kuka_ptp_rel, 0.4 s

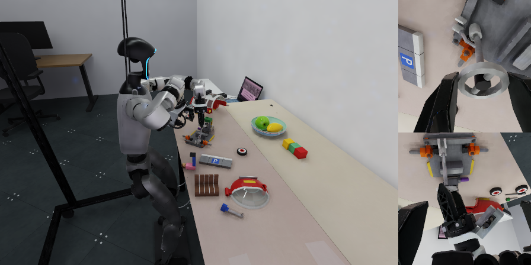R joints -91 -95 44 -35 -36 -73 20, 178 -85 191, 27 49 -83, -78 62 11, 81. L joints -91 41 -74 24 14 -60 -58, 282 -1 92, -1 -37 -93, 26 90 -36, 42. Camera 69 -845 587, 20 83 -53, 97 -23 0

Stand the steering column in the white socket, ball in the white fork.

R: GRIP(81.8)
L: PTP_REL {A1 1.26, A2 -0.46, A3 0.06, A4 -1.07, A5 1.90, A6 1.34, A7 1.12}
L: GRIP(0.0)
